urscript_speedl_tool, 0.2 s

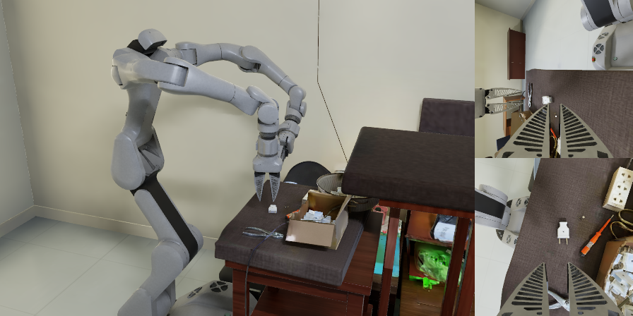R 107 727 1582, 1 99 11, 100 0 -10, 38. L 160 721 1836, -30 59 -75, 17 81 56, 17. Camera 823, 0 34 94, 100 0 0

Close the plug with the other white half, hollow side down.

speedl(in_tool([-0.054, -0.019, -0.036, 0.00, 0.00, 0.00]), a=5) # right
rq_move(172) # right
speedl(in_tool([0.000, 0.000, 0.000, 0.00, 0.00, 0.00]), a=5) # left
rq_move(218) # left
